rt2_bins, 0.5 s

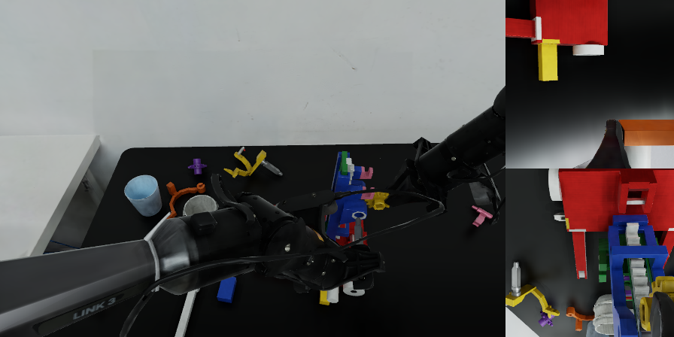R 345 -198 204, 9 49 -87, -98 20 1, 11. L 214 -89 193, 16 -54 -83, -18 -84 51, 58. Camera 20 25 635, 68 3 -73, -1 -100 -4

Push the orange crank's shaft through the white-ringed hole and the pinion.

0 128 128 128 128 128 128 255 128 128 128 128 128 128 212
